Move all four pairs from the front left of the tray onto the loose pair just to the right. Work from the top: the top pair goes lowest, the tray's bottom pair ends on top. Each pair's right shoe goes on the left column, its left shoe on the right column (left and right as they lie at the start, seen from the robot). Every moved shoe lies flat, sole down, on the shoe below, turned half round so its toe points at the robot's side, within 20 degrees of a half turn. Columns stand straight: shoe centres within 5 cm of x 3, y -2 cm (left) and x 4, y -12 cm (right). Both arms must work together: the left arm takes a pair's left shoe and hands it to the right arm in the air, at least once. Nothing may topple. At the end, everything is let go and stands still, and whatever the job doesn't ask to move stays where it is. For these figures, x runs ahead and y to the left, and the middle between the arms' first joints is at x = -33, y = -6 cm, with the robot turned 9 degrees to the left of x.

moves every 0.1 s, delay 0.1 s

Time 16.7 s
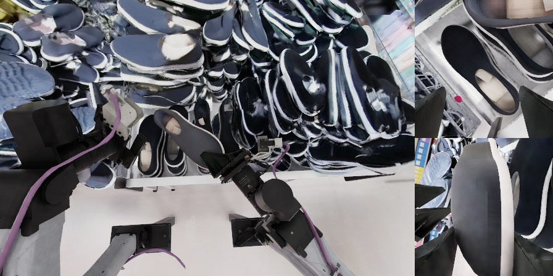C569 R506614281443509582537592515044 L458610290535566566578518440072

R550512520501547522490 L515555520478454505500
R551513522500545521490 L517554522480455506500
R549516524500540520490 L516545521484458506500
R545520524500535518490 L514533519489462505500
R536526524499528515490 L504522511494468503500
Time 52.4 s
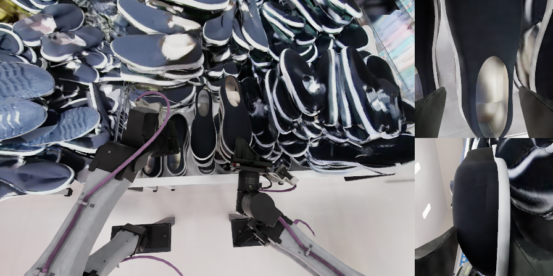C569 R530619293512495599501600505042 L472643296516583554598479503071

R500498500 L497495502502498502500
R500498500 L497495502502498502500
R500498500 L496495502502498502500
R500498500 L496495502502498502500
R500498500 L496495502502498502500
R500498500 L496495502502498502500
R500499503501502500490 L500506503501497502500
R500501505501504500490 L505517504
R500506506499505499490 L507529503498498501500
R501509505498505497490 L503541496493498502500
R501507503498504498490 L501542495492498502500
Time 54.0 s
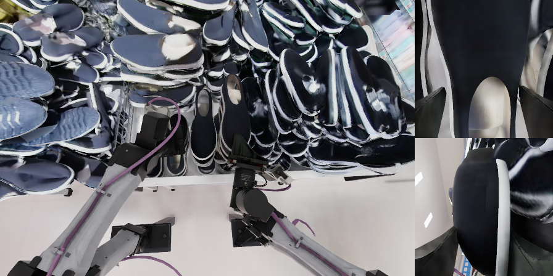C569 R529621295518495598500600505042 L475653299515583554598480504071

R500507500498500498490 L500524494495499501500
R500507500498500498490 L500522495495499501500
R500507500 L499516494495500501500
R500507501 L500510494495501500500
R500508501 L500508494496501500500
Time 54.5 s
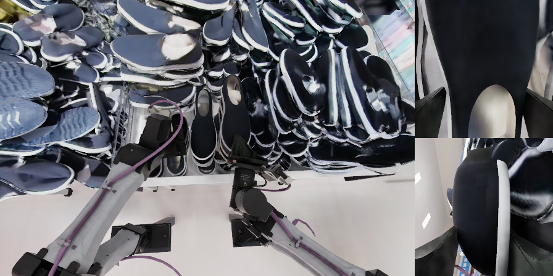C569 R529621295518496598501600504042 L476657299515584553598480504071

R500507500 L500508495496501500500
R501506500 L500508496497501500500
R501504500 L500508496497501500500
R501504500 L500508495497500500500
R501504500 L500508495497500500500
R501504500 L500508496497500500500
R501504500 L500508495496501500500
R501504500 L501508495496501500500
R501504500 L501507495497501500500
R501504500 L500507496497501500500
R501503500 L500507496497501500500
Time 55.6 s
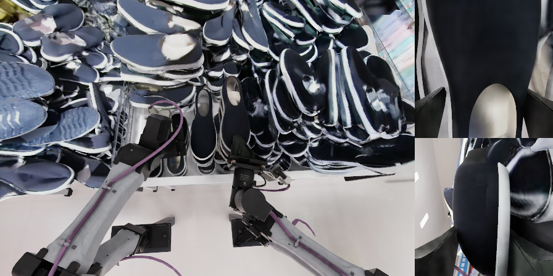C569 R529623296518496598501600504042 L476657298515584552598480504071

R501502500 L500507496497501500500
L500507496497500500500
L500507496497500500500
L500507496497500500500
L500507496497500500500
L500507496497500500500
L500507496
L500506497
L500505497
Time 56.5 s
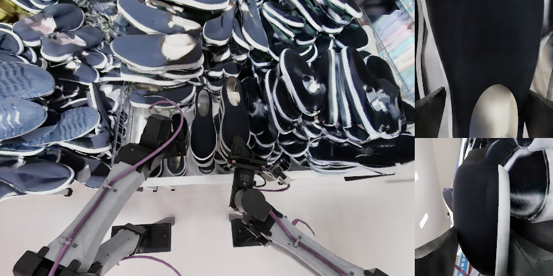C569 R529623296518496598501600503042 L476658298514585551598481504071

L500504497
L500504497
L500504497
L500504497
L500504497
L500504497
L500504497
L500504497
L500504497
L500504498
L500503498
L500502499
hold
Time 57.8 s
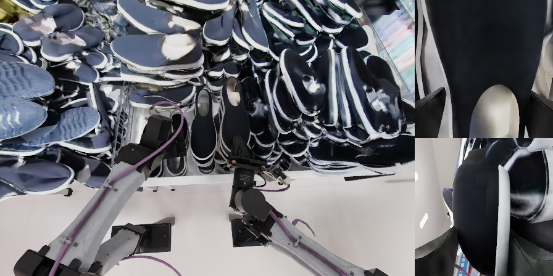C569 R529623295518496598501600503042 L476659298514585551598481504071

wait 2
R500500500499500499531 L500501499500500500470
R500500500499500499531 L500501499500500500470
R499499500500500500521 L500501500500500500475
R498504502 L500500500500500500477
R498505502 L500501499499500500483
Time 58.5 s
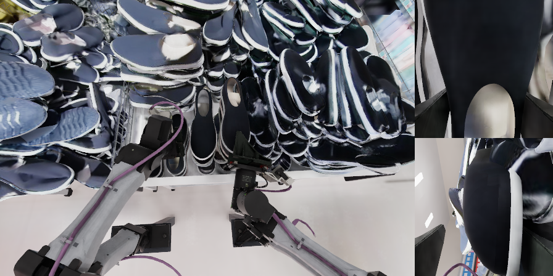C569 R530621295517495598499600505071 L476659297514585551598481505059

R498505502 L500501500499501500485
R498505502 L500501500500501500486
R499505502 L501501500500501500486
R491505497498498498500 L498490501494500500490
R483505491498496498500 L495479502488500500490
R473506482498493498500 L488460493482505498490
R468506476498491498500 L479447484481509497490
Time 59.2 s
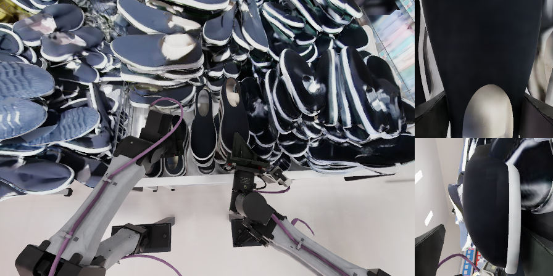C569 R526622293514496599499600504071 L475656296513591540598483507057

R468505470498491499500 L476444482488515496490
R470505466498491499500 L479445479495524495490
R476502470498488496500 L484454497507529493490
R483498475498486494500 L483460505513531493490
R488490481498481492500 L485467506518534494490
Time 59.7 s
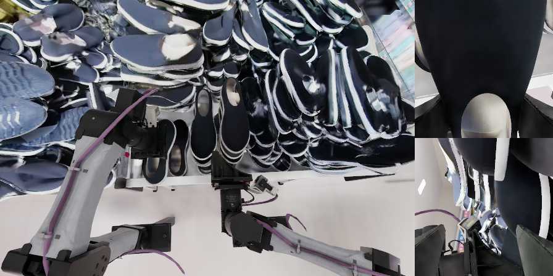C569 R512625280495499600504600501071 L464640285520597515598481495056

R489478483499476494500 L487469506523535493490
R488468485500471494500 L491466505528536492490
R487464486500468493500 L493461502533536491490
R487465485500464489500 L499459501537536491490
R486464481501461487500 L505462501538536491490
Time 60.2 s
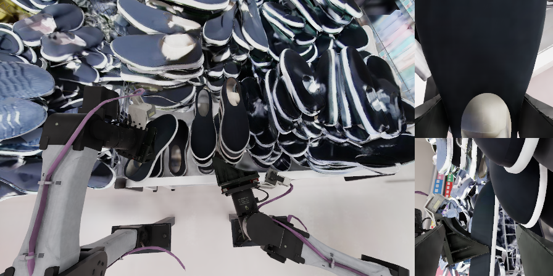C569 R514621277471509595521598498071 L458632285536590524587478455056

R486463476502459486500 L513467500537536491490
R485463472503457484500 L519470500537535490490
R487465471503456483500 L527471499538535490490
R488469472504455481500 L533471497538534490490
R492472473505454482500 L538471495538534490490
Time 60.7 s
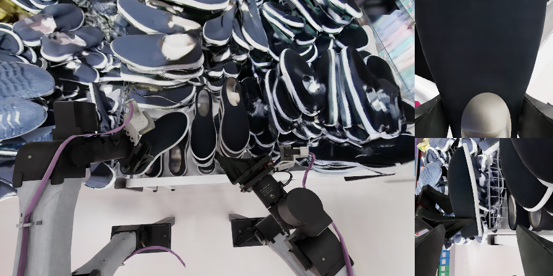C569 R518611276445525579543590502071 L462625284558572539560495420056

R497471475507454483500 L542471493537534490490
R502470479509455486500 L545473491535534490490
R504470485512456488500 L545474490534534490490
R506473493515460490500 L541477489531531491490
R507475501519464491500 L538479489529529491490
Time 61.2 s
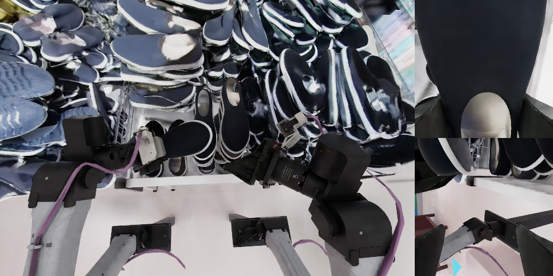C569 R521606272424548545558580512071 L475622283578551536527525407056

R506481508520470494500 L531485490524524493490
R505488514520475495500 L525490491519520495490
R497495511517483498500 L515501494511513498490
R490500509514489500500 L507511498505508500490
R490499503509494501500 L504507500504505500490
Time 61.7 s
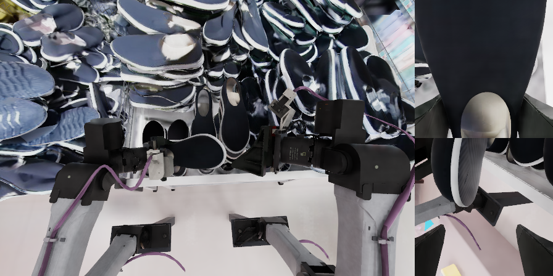C569 R523603276418551527558573537071 L483625281587543524506539408056

R492500497502496502500 L504499501505504499490
R496497496 L504491501506503498490
R496497497 L504489501507503498490
R496497497 L504489500506503498490
R496496497 L504490500506503498490
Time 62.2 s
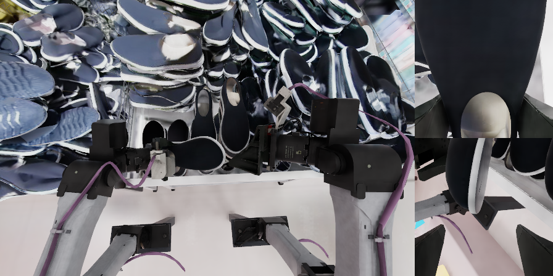C569 R522604277418550526557571542071 L483628281587544522505538408056

R497497496 L504490500506503498490
R497496497 L504490500506503498490
R497496497 L504489500506503498490
R497496497 L504489500506503498490
R497496497 L503490499505503498490
R497496497 L503490499505502498490
R497496497 L503490499504502498490
R495491497498499500500 L499494499502500502490
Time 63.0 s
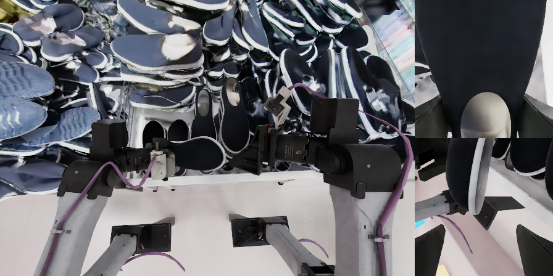C569 R522604277418550526556571542071 L483628281587544522504539408056

R494486498495500497500 L495498498499497506490
R494485502494501496500 L493496498500496508490
R496490508495502496500 L493490501503496509490
R494502509495502497500 L495485504505497506490
R490509508497502497500 L497483505506498503490
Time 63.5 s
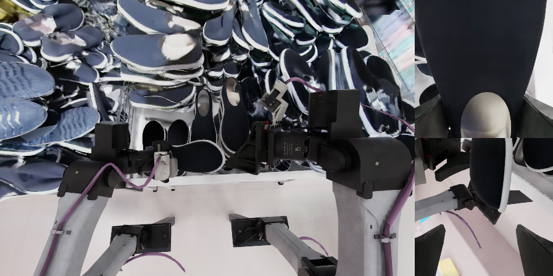C569 R519600276418553522557572540071 L482631279583552522504534406056

R492509507498502498500 L499484504506499501490
R497509503496503498500 L500484503505500500490
R501505501497503498500 L501483502505500500490
R501503501 L501483503505500499490
R501502501 L501483503505500499490
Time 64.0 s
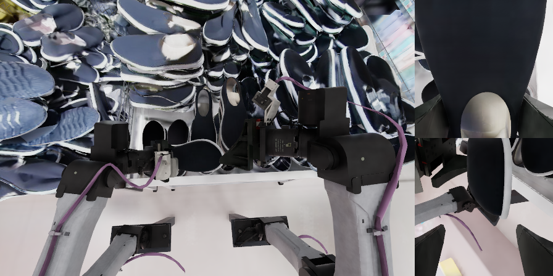C569 R516602277419555521558572538071 L481631280581554523504535406056

R501502501 L501483503505500499490
L501483503505500499490
L501483503505500499490
L501483503505500499490
L501483503505500499490
L501487502504500499490
L501492500
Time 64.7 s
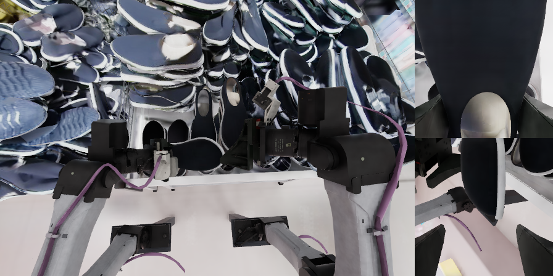C569 R517602277419555522559572537071 L481629281581553525504537407056

L500495499
L500495499
L501495499
L501495499
L501496499
L500495499
L500495499
L501495499
L501496500
L501496499
R488508502 L501496499
R478515505500500499505 L500496499
R479516503497501498500 L500496499
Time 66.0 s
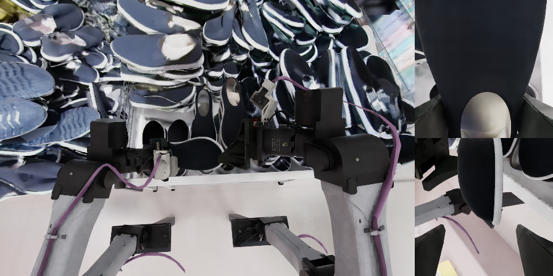C569 R514603278419555522559570540072 L481628281581553525504537407056

R483515503495503498500 L501496499
R486513504497503498500 L501496499
R487513503498503499500 L500496499
R489511503498503499500 L501496499
R491508502498503499500 L501496499
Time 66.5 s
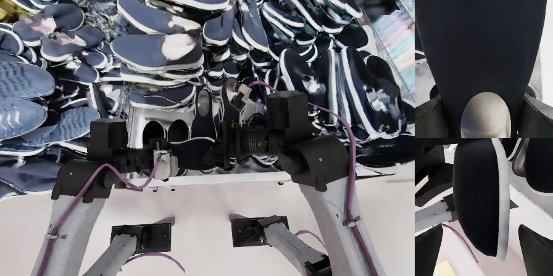C569 R506610280420556520559570539076 L481628281581553525504537407056

R495504502499503499500 L501496499
R497504502499502499490 L500496499
R496504502500502499490 L500496499
R495504502500501499494 L500496499
R498502502500501499460 L500496499
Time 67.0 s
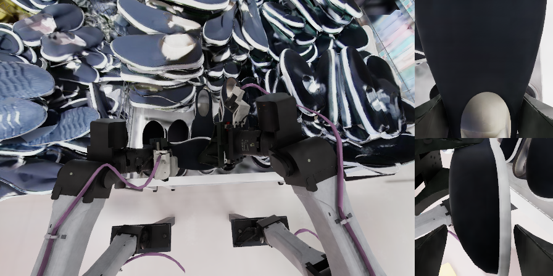C569 R503612280420557520560571538066 L481628281581553525504537407056

R502500502500502500461 L501496500
R502500502500502500478 L501496500
R502499502500501500484 L501497500
R502499502500501500485 L500499500
R502499502500501500485 L500500501500500500490
R502499502
R502499502
R502499502
R501499502
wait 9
L499500500500500500525
